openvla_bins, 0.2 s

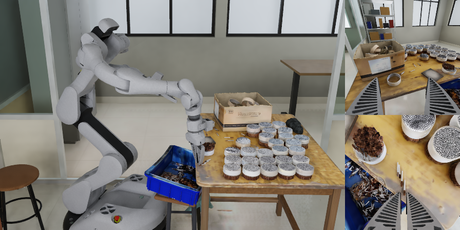R 132 228 1752, 12 90 43, 58 28 -76, 13. L 40 -106 2213, 88 46 -15, -33 34 -88, 119. Camera 843, 0 -94 -34

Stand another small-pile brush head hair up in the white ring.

128 128 128 129 129 128 32 128 128 128 128 128 128 253
